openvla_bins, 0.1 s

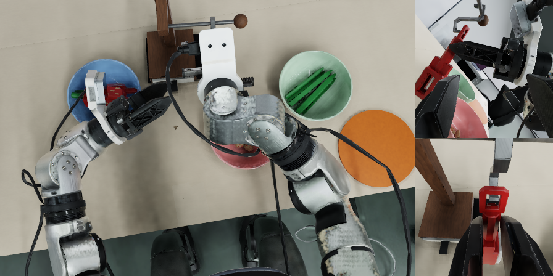R 11 -135 713, -7 -66 75, 100 -10 1, 15. L -65 -70 679, 86 -49 -15, 10 45 -89, 60. Camera 816, 0 -19 -98

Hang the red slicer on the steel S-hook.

128 128 128 128 128 128 0 128 128 128 128 128 128 187
